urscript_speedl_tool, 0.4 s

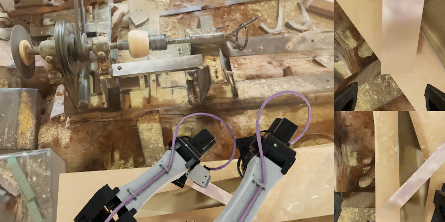R 238 808 139, 5 100 7, 16 6 -99, 90. L 44 908 144, -1 100 3, -45 2 -89, 69. Camera 1011, 0 93 36, 100 0 0

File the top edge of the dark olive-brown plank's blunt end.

speedl(in_tool([0.000, 0.000, 0.000, 0.00, 0.00, 0.00]), a=5) # right
rq_move(0) # right
speedl(in_tool([0.010, 0.000, 0.027, 0.01, -0.01, 0.01]), a=5) # left
rq_move(60) # left
